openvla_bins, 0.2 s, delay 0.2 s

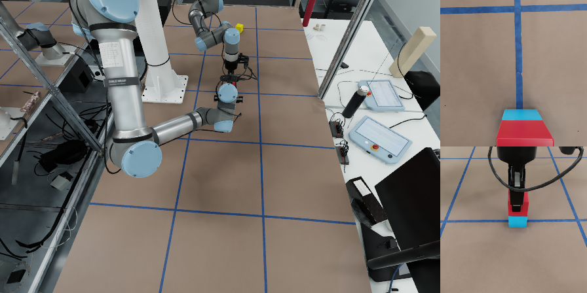R 46 -243 1194, 6 -10 99, 100 6 -5, 87. L 65 -398 1401, 1 57 82, -9 82 -56, 50. Camera 1012, -1 -57 -82

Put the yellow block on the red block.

128 128 128 128 128 128 255 128 128 128 128 128 128 208
